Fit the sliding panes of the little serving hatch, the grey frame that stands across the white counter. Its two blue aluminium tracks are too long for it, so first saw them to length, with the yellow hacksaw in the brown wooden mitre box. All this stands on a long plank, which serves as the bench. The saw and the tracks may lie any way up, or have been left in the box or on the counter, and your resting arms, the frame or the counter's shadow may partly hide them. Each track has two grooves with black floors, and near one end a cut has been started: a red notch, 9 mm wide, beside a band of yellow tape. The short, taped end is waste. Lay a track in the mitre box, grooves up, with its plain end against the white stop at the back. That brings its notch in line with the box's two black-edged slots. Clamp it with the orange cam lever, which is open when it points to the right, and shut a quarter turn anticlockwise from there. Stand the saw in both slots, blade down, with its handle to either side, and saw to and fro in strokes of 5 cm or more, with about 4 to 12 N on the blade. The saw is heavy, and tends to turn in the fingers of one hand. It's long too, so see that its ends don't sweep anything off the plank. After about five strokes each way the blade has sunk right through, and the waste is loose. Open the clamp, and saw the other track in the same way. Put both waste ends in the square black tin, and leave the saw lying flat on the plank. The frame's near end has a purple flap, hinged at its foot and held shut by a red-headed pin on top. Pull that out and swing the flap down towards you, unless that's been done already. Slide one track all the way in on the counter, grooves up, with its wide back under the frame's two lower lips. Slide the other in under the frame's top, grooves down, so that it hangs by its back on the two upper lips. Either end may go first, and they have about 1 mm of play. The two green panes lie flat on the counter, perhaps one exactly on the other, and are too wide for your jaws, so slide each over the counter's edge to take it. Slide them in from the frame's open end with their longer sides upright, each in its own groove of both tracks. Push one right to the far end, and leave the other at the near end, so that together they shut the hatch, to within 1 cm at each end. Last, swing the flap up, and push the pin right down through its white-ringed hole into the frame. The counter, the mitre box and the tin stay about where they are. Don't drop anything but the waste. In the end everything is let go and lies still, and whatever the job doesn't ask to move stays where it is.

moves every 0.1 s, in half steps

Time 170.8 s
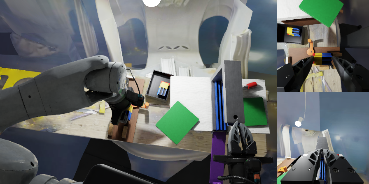C573 R570686284504511599600502496007e602621176 L494725301520597486479491403050e413641276

R496538468487500499500 L544498564500504498490
R497536458487500499500 L544502566502504500490
R494536452488500500500 L549502559502504500490
R494548460487498499500 L547508560506504501490
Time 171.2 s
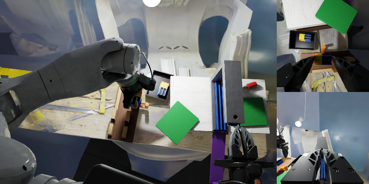C573 R571686281504510599600502496007e602620175 L503726313520597486476491403050e424643283

R494560469487498499500 L551512557508506500490
R494564471487500499500 L545514550506506501490
R494554473489500498500 L529506533
R495550475489500498493 L524508526506504501490
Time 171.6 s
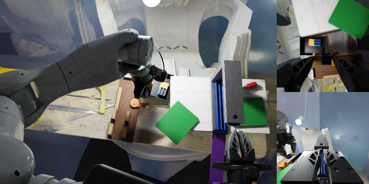C573 R571690279504510599600501495004e600623174 L510728322519598490473495404050e434644288

R493550477487500499493 L525512523506504501490
R492550479487498499500 L527510521504504501490
R493548477487498499500 L521508520506502501490
R495546476488500500500e485510487 L518506517
